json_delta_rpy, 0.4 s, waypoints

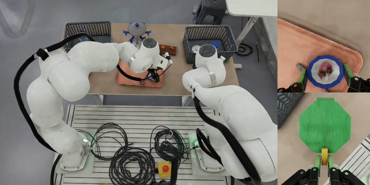R 354 -348 92, 19 -24 -95, -77 -64 0, 13. L 403 -67 17, 5 -12 -99, -91 -41 0, 74. Camera -226 25 1047, 45 0 -89, 1 -100 1

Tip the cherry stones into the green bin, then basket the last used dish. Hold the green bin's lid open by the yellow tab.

{"right": {"position": {"x": 2.3, "y": -2.3, "z": 16.2}, "rotation": {"roll": 5.9, "pitch": 4.8, "yaw": 0.2}, "grip": 0.01}, "left": {"position": {"x": -1.2, "y": -5.2, "z": 25.1}, "rotation": {"roll": -0.1, "pitch": 0.0, "yaw": 0.0}, "grip": 0.41}}
